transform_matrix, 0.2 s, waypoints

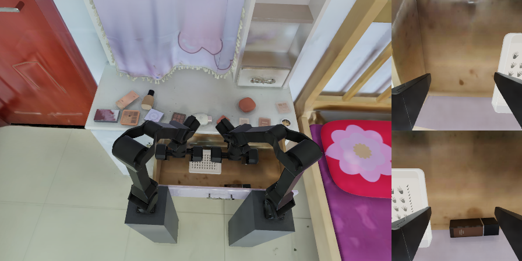R 200 -94 -43, 3 -1 -100, -1 -100 1, 82. L 200 129 -41, 2 6 -100, 1 -100 -6, 82. Camera -193 48 876, 51 2 -86, 4 -100 1
right matrix: 1.000 -0.008 0.025 0.200 -0.008 -1.000 -0.011 -0.094 0.025 0.011 -1.000 -0.043; gripper: 0.082
left matrix: 1.000 0.013 0.023 0.200 0.012 -0.998 0.056 0.129 0.023 -0.055 -0.998 -0.041; gripper: 0.082

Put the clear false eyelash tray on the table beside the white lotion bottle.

right matrix: 0.995 -0.009 0.099 0.269 -0.009 -1.000 0.001 -0.081 0.099 -0.002 -0.995 0.047; gripper: 0.084
left matrix: 0.995 0.013 0.096 0.270 0.009 -0.999 0.045 0.142 0.096 -0.044 -0.994 0.049; gripper: 0.086
